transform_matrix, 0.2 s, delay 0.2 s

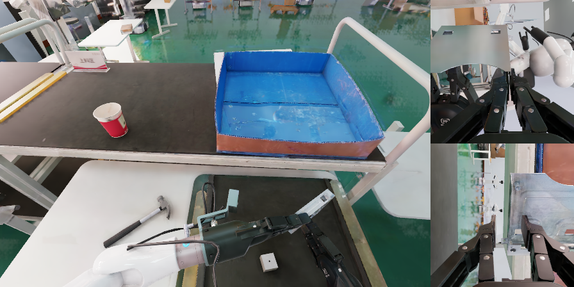R 445 -259 151, 96 28 6, -7 3 100, 31. L 412 -213 256, 22 -97 4, -6 3 100, 2. Camera 242 -20 696, 69 2 -72, -1 -100 -3
right matrix: -0.279 -0.068 0.958 0.445 0.959 0.028 0.281 -0.259 -0.046 0.997 0.058 0.151; gripper: 0.031
left matrix: 0.973 -0.055 0.223 0.412 0.224 0.026 -0.974 -0.213 0.048 0.998 0.038 0.256; gripper: 0.002

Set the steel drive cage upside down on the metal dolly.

right matrix: -0.294 -0.058 0.954 0.408 0.955 0.032 0.296 -0.277 -0.048 0.998 0.046 0.151; gripper: 0.038
left matrix: 0.973 -0.057 0.223 0.412 0.225 0.028 -0.974 -0.213 0.049 0.998 0.040 0.257; gripper: 0.000
